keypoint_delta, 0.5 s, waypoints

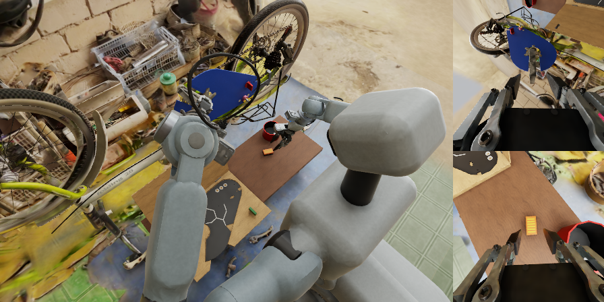R 234 1229 832, -49 87 -10, -21 0 98, 47. L -80 590 515, -6 60 80, -59 62 -52, 54. Camera 1436, 0 84 55, 100 0 0

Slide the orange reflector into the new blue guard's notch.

R483535495503500495500501504 L500500500497503498503497502
